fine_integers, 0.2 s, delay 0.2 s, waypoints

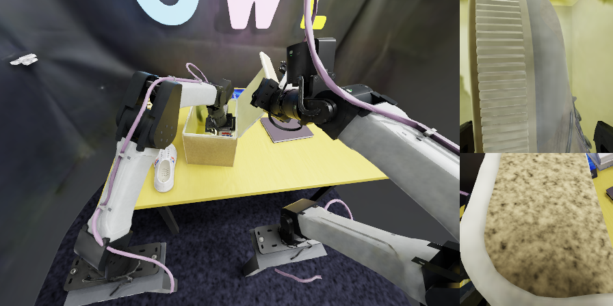R 295 -177 311, 88 6 -47, -17 -88 -44, 55. L 450 -96 63, 29 -25 -92, -22 -96 19, 76. Camera -98 7 549, 64 -17 -75, -17 -98 8
29499,-17709,31084,-24023,5452,-14129,5500,45049,-9562,6320,28638,-2735,4720,7581

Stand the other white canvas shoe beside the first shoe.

29513,-17734,31112,-24113,5306,-14109,5514,45153,-9483,6324,28680,-2740,4708,2324
